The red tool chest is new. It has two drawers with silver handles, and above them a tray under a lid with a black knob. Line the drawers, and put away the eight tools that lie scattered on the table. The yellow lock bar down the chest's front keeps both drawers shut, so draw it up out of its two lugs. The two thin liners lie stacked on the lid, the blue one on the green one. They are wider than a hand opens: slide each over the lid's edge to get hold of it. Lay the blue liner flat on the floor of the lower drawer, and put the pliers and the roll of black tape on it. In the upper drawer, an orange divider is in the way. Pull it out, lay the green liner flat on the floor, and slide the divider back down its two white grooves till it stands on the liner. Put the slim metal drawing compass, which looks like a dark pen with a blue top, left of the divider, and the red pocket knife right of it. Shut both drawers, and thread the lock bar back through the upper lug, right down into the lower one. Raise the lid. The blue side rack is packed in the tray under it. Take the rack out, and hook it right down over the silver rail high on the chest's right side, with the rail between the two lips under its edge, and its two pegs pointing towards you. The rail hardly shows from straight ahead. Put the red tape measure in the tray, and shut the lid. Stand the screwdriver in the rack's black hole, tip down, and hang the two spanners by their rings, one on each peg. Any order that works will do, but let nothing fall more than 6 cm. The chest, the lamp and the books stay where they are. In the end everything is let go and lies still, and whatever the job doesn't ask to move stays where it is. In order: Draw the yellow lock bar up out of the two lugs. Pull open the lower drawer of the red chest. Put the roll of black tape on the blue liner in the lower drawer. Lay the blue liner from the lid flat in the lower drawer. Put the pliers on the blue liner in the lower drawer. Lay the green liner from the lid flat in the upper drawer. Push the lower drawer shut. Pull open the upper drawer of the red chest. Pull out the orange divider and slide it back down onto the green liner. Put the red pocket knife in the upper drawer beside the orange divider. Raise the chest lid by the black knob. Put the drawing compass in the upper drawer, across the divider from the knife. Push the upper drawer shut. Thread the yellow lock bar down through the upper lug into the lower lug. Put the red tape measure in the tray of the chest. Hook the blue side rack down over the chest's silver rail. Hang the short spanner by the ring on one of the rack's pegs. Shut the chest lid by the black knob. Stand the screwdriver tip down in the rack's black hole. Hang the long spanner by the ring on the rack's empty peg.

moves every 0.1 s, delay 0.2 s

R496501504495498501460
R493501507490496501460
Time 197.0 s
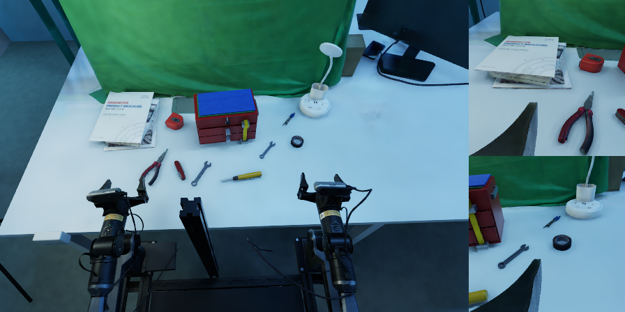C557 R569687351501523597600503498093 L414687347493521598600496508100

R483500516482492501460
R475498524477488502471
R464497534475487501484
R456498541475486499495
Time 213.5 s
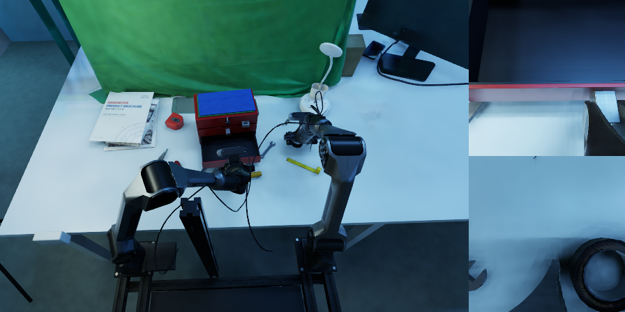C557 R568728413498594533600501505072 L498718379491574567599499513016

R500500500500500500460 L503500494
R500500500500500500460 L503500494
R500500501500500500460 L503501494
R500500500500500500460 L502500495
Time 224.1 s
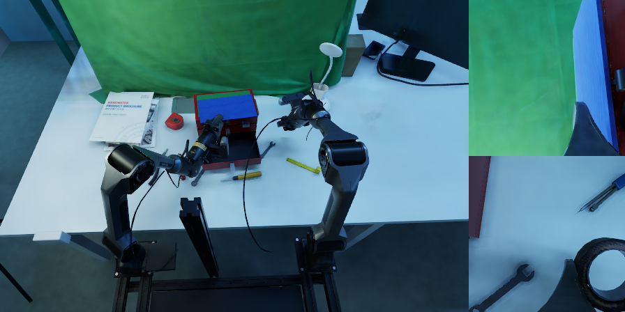C557 R558706419493590544596495526052 L488686410544500590498600501031

L496505503
L496506503
L497504503499499500469
L498502502500500499469
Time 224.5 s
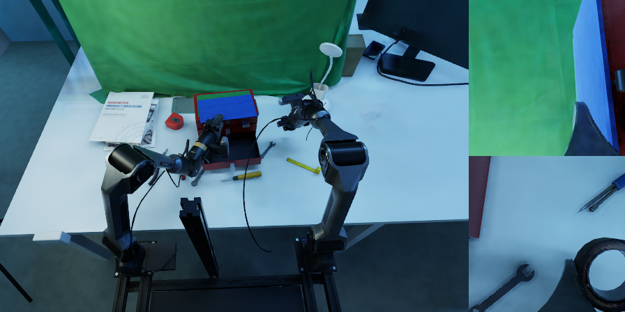C557 R558706419493590544596495526052 L488687410544501590497600500023

L499500501500500499484
hold
hold
hold
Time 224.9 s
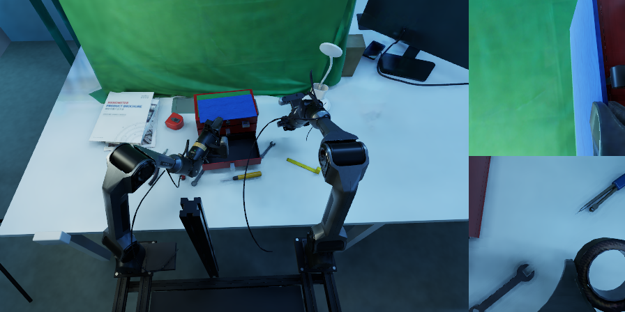C557 R558706419493590544596495526052 L488687410543501590498600500004

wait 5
L502496489
L504493479
L505491462498501500497
L507489448496501499497
L507489434493502499497
L506489425491502498497
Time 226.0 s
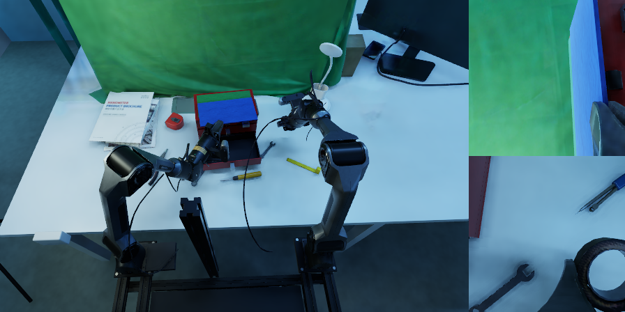C557 R558706419493590544596495526052 L490685399544504590498600496004

L505489425491501498497
L504490428491501499497
L502493446491504497497
L500495462490508495497
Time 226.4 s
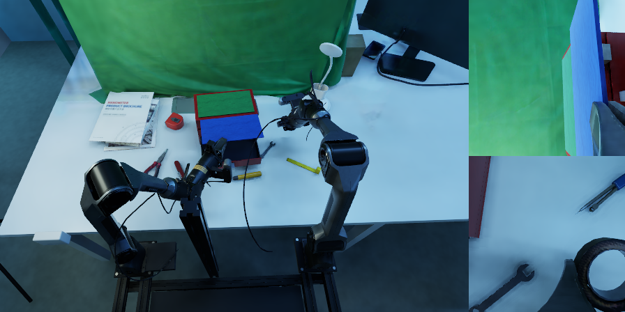C557 R558706419493590544596495526052 L493681375546511588501599488004

L498514491485505496497
L498532512480502498497
L497545525478499501497
L498548529479497502497
